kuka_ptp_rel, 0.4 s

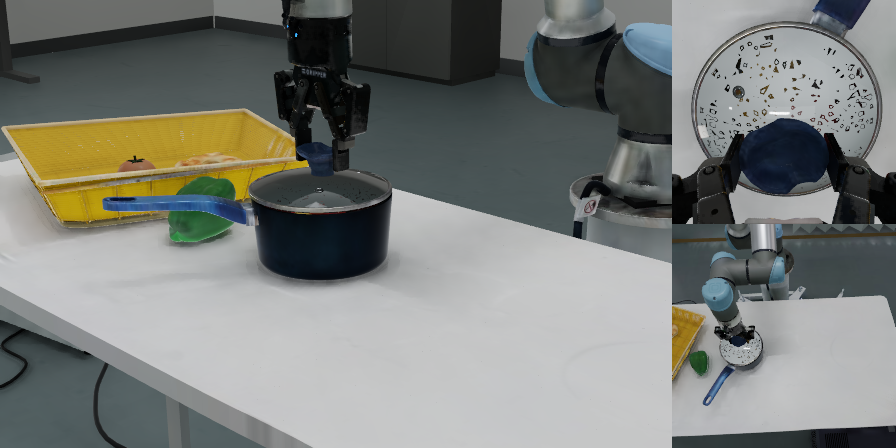R joints 121 -105 -102 -63 90 2, 547 171 129, 0 0 -100, 47 -88 0, 63. Camera 835 1411 479, -23 -92 -32, -97 24 -1

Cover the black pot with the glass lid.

PTP_REL {A1 0.00, A2 -0.05, A3 -0.16, A4 0.21, A5 0.00, A6 0.00}
GRIP(22.0)
